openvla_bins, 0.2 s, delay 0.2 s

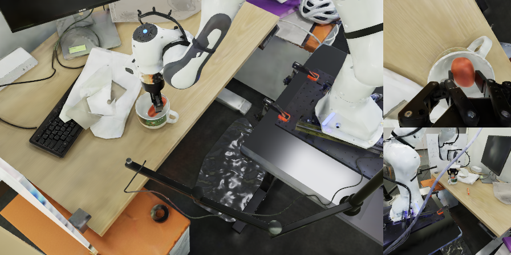R -121 -79 1311, 1 52 86, 29 82 -50, 43. Camera 1183, 0 -51 -86

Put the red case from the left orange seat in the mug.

128 130 132 128 128 128 10
